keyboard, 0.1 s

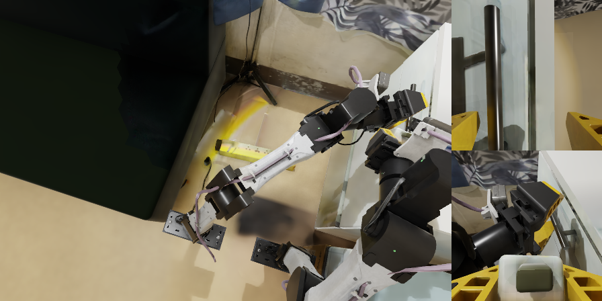R 348 522 178, 40 46 79, 89 -1 -45, 36. L 443 590 273, 99 -1 13, -1 -100 0, 68. Camera 1321, 1 96 28, 100 -1 0

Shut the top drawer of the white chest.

R> x14 L> r1
